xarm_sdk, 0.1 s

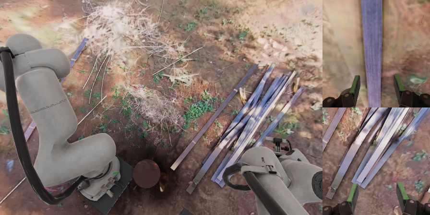R 404 -303 281, 24 13 -96, 47 -88 0, 69. L 220 920 82, -1 3 -100, 29 -96 -3, 61. Camera 95 -16 1087, 33 23 -92, 57 -82 0
right.set_servo_cartesian([404.0, -302.8, 280.8, 179.8, -15.7, 28.3])
right.set_gripper_position(644)
left.set_servo_cartesian([220.1, 920.3, 81.7, -178.1, -0.2, 17.1])
left.set_gripper_position(575)

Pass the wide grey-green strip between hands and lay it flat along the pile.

right.set_servo_cartesian([403.3, -304.5, 279.0, 180.3, -15.3, 28.3])
right.set_gripper_position(647)
left.set_servo_cartesian([224.3, 932.5, 77.9, -177.4, -1.9, 16.6])
left.set_gripper_position(576)
